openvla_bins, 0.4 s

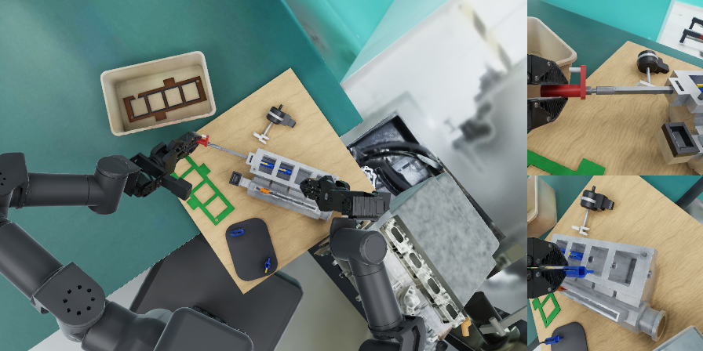R 114 34 1348, -44 -17 88, -12 98 13, 4. L -194 -103 1443, 55 -48 69, -24 70 68, 16. Camera 1532, 0 -5 -100

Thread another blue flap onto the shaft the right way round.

130 113 134 106 106 156 0 128 128 128 128 128 128 0
